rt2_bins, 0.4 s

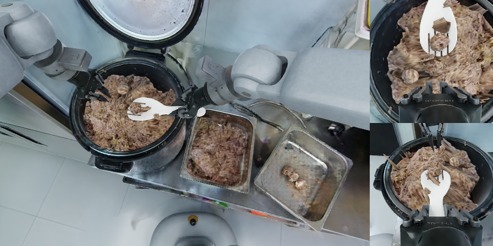R 469 82 323, 15 62 -77, 97 -25 -1, 32. L 528 292 305, 10 -20 -98, -96 25 -15, 16. Camera 180 52 876, 40 -1 -91, -4 -100 0

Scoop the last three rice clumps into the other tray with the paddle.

0 133 129 126 124 129 126 255 131 129 124 128 128 128 215
